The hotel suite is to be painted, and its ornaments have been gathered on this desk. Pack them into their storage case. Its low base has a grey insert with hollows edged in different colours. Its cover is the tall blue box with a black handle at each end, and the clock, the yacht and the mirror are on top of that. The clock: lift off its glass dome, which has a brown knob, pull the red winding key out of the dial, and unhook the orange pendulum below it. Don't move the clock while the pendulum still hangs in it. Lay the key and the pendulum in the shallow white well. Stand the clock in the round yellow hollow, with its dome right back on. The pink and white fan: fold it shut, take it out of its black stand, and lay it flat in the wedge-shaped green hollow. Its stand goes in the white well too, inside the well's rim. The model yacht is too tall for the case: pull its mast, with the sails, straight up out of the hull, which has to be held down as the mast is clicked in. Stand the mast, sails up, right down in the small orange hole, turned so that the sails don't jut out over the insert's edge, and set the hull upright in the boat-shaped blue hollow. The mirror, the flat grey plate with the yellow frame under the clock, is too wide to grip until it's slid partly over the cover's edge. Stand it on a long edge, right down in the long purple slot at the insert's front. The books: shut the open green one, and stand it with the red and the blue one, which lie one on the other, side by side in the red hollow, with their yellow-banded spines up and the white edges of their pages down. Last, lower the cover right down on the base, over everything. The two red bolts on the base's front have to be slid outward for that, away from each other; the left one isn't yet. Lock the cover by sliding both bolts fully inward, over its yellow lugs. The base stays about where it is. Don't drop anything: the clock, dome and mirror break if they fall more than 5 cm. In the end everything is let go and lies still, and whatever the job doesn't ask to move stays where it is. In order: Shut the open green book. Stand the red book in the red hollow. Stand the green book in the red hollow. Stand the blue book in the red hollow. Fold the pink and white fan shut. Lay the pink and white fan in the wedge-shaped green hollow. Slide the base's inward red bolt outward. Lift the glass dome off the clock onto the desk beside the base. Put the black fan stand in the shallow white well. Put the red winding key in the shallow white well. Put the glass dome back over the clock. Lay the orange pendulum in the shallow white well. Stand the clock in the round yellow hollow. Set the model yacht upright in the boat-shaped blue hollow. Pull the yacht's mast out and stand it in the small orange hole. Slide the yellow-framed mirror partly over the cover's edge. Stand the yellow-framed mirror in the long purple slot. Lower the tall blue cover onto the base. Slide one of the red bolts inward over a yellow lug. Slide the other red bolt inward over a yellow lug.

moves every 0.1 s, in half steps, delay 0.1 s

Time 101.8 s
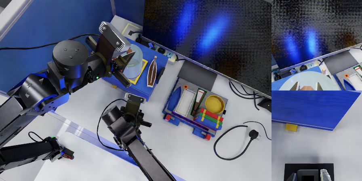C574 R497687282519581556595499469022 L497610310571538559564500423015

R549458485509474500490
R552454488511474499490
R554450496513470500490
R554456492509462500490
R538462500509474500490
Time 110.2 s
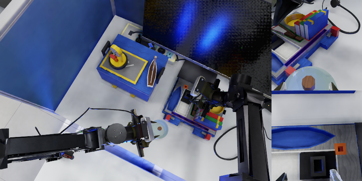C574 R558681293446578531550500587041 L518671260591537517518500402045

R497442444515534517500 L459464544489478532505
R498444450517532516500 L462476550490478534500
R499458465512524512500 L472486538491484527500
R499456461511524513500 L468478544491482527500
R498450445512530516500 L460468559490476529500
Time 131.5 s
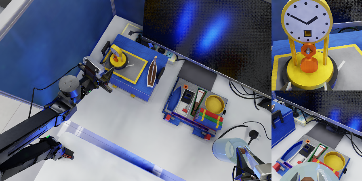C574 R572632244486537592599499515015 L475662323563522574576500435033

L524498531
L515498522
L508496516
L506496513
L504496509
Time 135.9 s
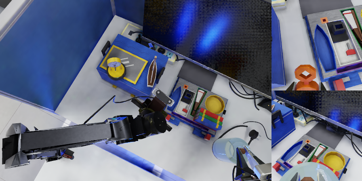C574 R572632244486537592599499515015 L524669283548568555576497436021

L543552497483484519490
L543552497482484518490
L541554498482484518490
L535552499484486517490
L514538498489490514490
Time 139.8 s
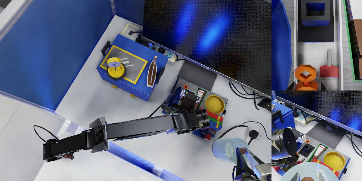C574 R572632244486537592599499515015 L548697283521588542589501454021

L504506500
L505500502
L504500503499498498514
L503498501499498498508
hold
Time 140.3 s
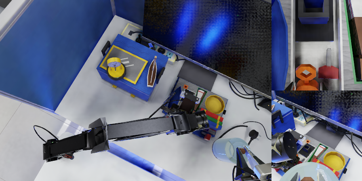C574 R572632244486537592599499515015 L549698283522588543589501454027

hold
hold
hold
hold
hold
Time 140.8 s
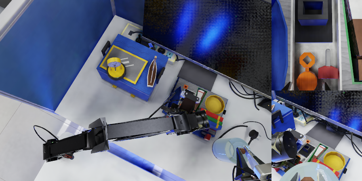C574 R572632244486537592599499515015 L549698283522588543589500455029

L489462496500500500540
L481418489502502499540
L453400494510504493528
L429404501517504490510
L421420511523504487500
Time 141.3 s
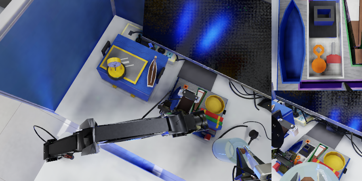C574 R572632244486537592599499515015 L542684281523586545589500454069

L422426513524506486500
L422426513524506486500
L423424515524506486500
L419428521525500488500
L417432527526494490500
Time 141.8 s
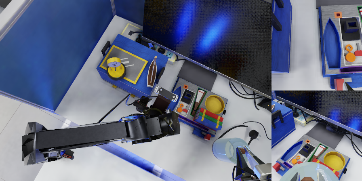C574 R572632244486537592599499515015 L521666284533574558587500451071

L426444531525486492500
L436456533523480493500
L448470530518480496500
L445472533518476496500
L440472538520470495500
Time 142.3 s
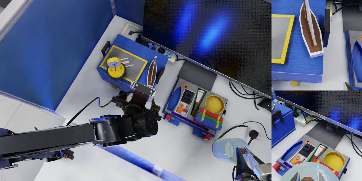C574 R572632244486537592599499515015 L504654290529561574592503462071

L458482527513476496500
L458482527513474496500
L449480533516470497500
L459484526513478498500
L463486525513478498500
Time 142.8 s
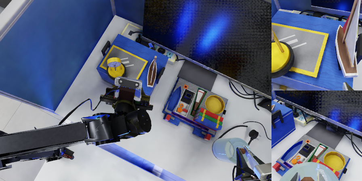C574 R572632244486537592599499515015 L494649297515550585598502482071

L460486524513478498500
L459484524513476498500
L474490515509484500500
L480492514506488499500
L480492514506488499500
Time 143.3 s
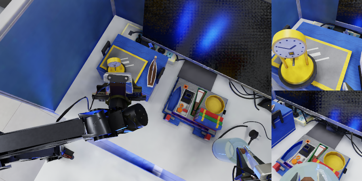C574 R572632244486537592599499515015 L486646302502543590600502497071

L480492514507488501500
L481492511507490501500
L485492510506490499500
L485494510506490499500
L485494510506490499500
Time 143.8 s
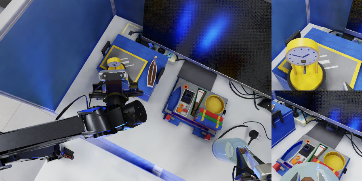C574 R572632244486537592599499515015 L482644305496540592600500504071

L487494511505492502500
L492496506505494502500
L497498504
hold
hold
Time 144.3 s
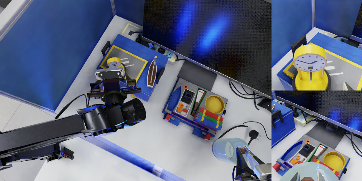C574 R572632244486537592599499515015 L480643306492538592600500509071

hold
L498512523
L497520544501498502500
L499516538
L505514529
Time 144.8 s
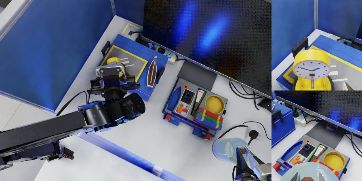C574 R572632244486537592599499515015 L479645311490536593599500511071

L506518526497502499500
L505518529
L505514524
L506512517
L507512514
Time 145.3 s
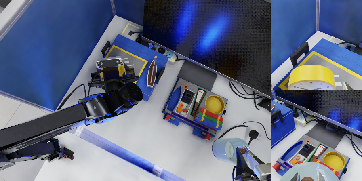C574 R572632244486537592599499515015 L478647317489536592599499513071

L505514515
L505512511
L506510508
L504510509497502499500
L506510508
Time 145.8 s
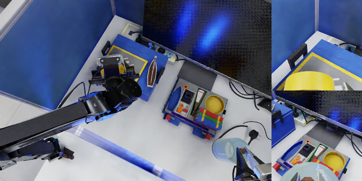C574 R572632244486537592599499515015 L478649320489536592599500512071

L505508506
L506504504500502500466
L507504501499502498466
L505504502500502500480
L503504501498502501489
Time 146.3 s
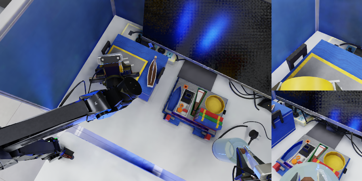C574 R572632244486537592599499515015 L479649321488537592599499513050

L503504501498502501489
L504504500498502501489
L504504500
L503504501
L502504499
L504504498
L502504499
hold
hold
L502502499
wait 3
L500480496
L498458492
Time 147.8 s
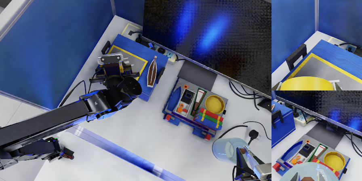C574 R572632244486537592599499515015 L479649321489537592599500512050

L506444471502512499490
L508430456509520496490
L514438455511528495490
L518456463512532497490
L526466465512534497490
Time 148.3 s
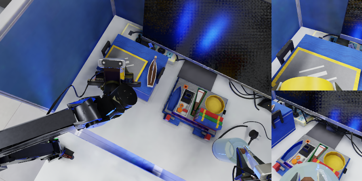C574 R572632244486537592599499515015 L483644312508542591600501491050

L529462464511536495490
L532458465511536490490
L536460465511536490490
L543462464509536491490
L546462462509536491490
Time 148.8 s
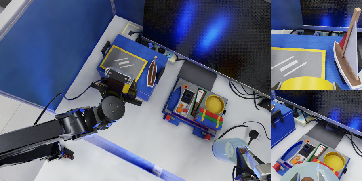C574 R572632244486537592599499515015 L492643302538542582590502457050

L551460462508536489490
L556460460508538489490
L561460462510536489490
L565460464509534487490
L548460479507522488490
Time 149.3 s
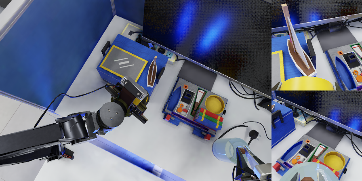C574 R572632244486537592599499515015 L506643290564543564571501429050

L551456486507518488490
L564454489508518485490
L571456486508522485490
L574456493508518485490
L578454505508512485490
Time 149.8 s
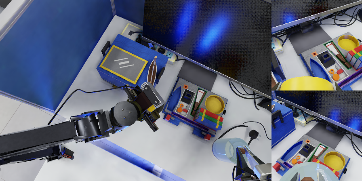C574 R572632244486537592599499515015 L520645284575544549554501416050

L580456510507510483490
L551456509507504483490
L551454513507500483490
L566452522508500485490
L577456523508500485490
